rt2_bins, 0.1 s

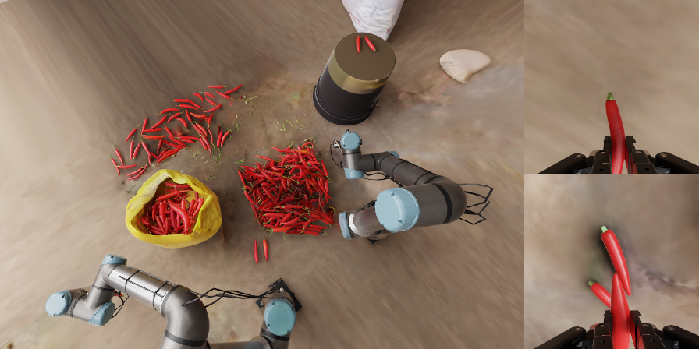R 382 -455 83, 13 -42 -90, 57 78 -28, 22. L 499 836 71, 0 0 -100, -47 88 0, 16. Camera 200 232 1328, 24 -19 -95, -61 -79 0

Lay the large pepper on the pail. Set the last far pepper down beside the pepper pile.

0 142 125 141 129 126 125 190 128 128 128 128 128 128 207
